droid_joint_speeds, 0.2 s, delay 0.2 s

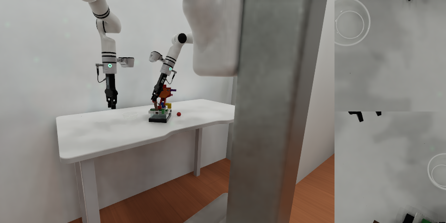R joints 71 107 -140 -70 64 56 2, 331 97 121, 13 39 -91, 95 -32 0, 25. L joints -44 -65 -38 -81 -82 66 233, 316 327 114, -1 2 -100, -100 -5 1, 30. Camera -428 576 273, 78 -58 -24, -60 -80 0

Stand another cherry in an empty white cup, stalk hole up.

[0.00, 0.03, 0.01, 0.20, 0.13, -0.06, -0.30, 0.63, 0.00, 0.00, 0.00, 0.00, 0.00, 0.00, 0.00, 0.52]
